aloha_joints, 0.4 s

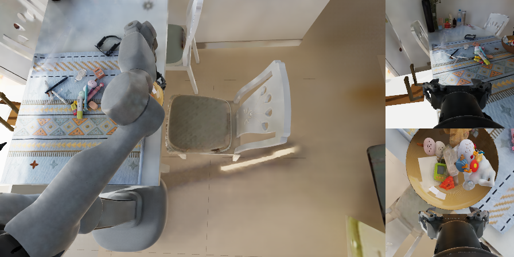R joints -153 -56 85 55 11 29 -64, 590 -341 63, -3 4 -100, 73 69 0, 102. L joints 129 -70 -74 -136 -27 31 31, 300 340 133, 78 -22 -59, -28 -96 -1, 102. Camera 151 -565 860, 25 5 -97, 1 -100 -5
[2.251, -1.230, -1.288, -2.373, -0.479, 0.536, 0.536, 1.00, -2.665, -0.970, 1.490, 0.956, 0.193, 0.506, -1.111, 1.00]

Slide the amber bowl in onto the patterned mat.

[2.251, -1.230, -1.288, -2.373, -0.479, 0.536, 0.536, 1.00, -2.623, -0.917, 1.488, 1.184, 0.206, 0.362, -1.113, 1.00]
